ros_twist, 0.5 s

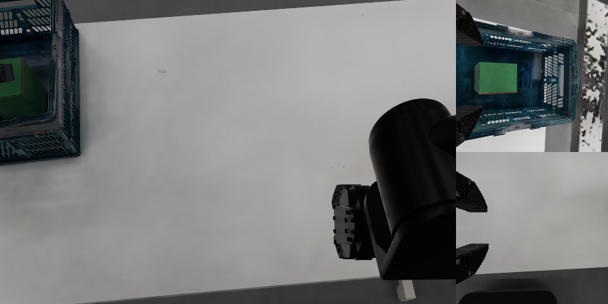R 323 -170 188, 28 -3 -96, -95 10 -29, 42. L 606 368 221, 54 3 -84, 4 -100 0, 78. Camera 146 19 905, 39 -4 -92, -11 -99 0

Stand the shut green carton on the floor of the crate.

right_twist: {linear: {x: 0.000, y: 0.000, z: 0.000}, angular: {x: 0.00, y: 0.00, z: 0.00}}
right_gripper: {position: 0.042}
left_twist: {linear: {x: -0.080, y: 0.002, z: 0.123}, angular: {x: 0.00, y: 0.00, z: 0.00}}
left_gripper: {position: 0.078}
